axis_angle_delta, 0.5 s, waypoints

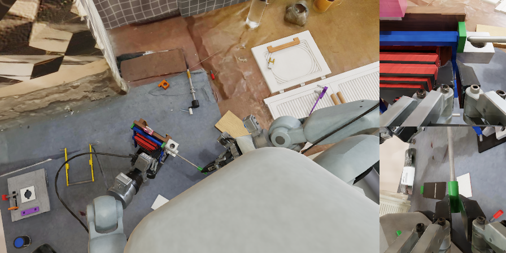R 192 -95 237, 16 80 -59, 30 -60 -74, 12. L 335 -6 206, 38 -77 -50, -89 -45 1, 5. Camera 98 18 1202, 25 -15 -96, -52 -85 0

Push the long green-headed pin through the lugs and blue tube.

right position: 0.5 0.3 0.0; rotation: -0.15 -0.66 0.74 0.7; gripper: 0.0
left position: -0.2 -0.1 -0.1; rotation: -0.22 0.45 0.87 0.4; gripper: 0.0
